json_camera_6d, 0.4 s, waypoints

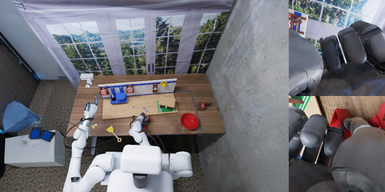R 27 238 1476, 74 24 63, 13 87 -48, 0, tips -48 -153 236, -47 -159 236, -21 -128 155, -1 -126 152, 16 -134 143. L -431 59 1288, -50 -41 76, 30 -91 -30, 92, tips -86 121 215, -87 229 213, -33 154 119, -11 157 116, 4 170 108. Camera 1381, 0 -55 -83
{"right": {"position": [0.027, 0.238, 1.476], "rotation": [0.664, -0.433, -0.609, 0.125, 0.868, -0.481], "gripper": 0.000, "thumb": [-0.048, -0.153, 0.236], "index": [-0.047, -0.159, 0.236], "middle": [-0.021, -0.128, 0.155], "ring": [-0.001, -0.126, 0.152], "little": [0.016, -0.134, 0.143]}, "left": {"position": [-0.431, 0.059, 1.288], "rotation": [-0.810, -0.078, -0.581, 0.299, -0.907, -0.295], "gripper": 0.092, "thumb": [-0.086, 0.121, 0.215], "index": [-0.087, 0.229, 0.213], "middle": [-0.033, 0.154, 0.119], "ring": [-0.011, 0.157, 0.116], "little": [0.004, 0.170, 0.108]}}

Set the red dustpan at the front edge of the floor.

{"right": {"position": [0.027, 0.230, 1.483], "rotation": [0.665, -0.428, -0.612, 0.125, 0.872, -0.473], "gripper": 0.000, "thumb": [-0.048, -0.153, 0.236], "index": [-0.047, -0.159, 0.236], "middle": [-0.021, -0.128, 0.155], "ring": [-0.001, -0.126, 0.152], "little": [0.016, -0.134, 0.143]}, "left": {"position": [-0.431, 0.059, 1.288], "rotation": [-0.810, -0.080, -0.582, 0.300, -0.908, -0.293], "gripper": 0.094, "thumb": [-0.086, 0.121, 0.215], "index": [-0.087, 0.229, 0.213], "middle": [-0.033, 0.154, 0.119], "ring": [-0.011, 0.157, 0.116], "little": [0.004, 0.170, 0.108]}}
